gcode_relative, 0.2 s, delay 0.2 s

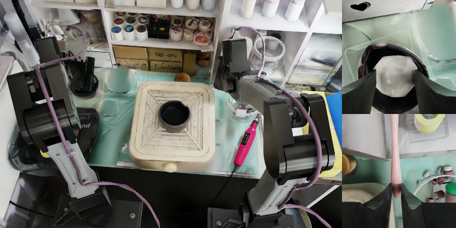R 408 -113 93, 73 4 -68, -7 -99 -13, 13. L 405 325 57, 72 -13 -68, -17 -99 1, 53. Camera -199 -4 863, 53 4 -85, 8 -100 0

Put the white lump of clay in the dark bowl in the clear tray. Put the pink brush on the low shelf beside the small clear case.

T1 G91 G1 X-5.9 Y2.2 Z5.5 A-0.4 B-0.6 C-0.5 S0.0
T2 G91 G1 X0.0 Y0.0 Z0.0 A0.0 B0.0 C0.0 S66.8
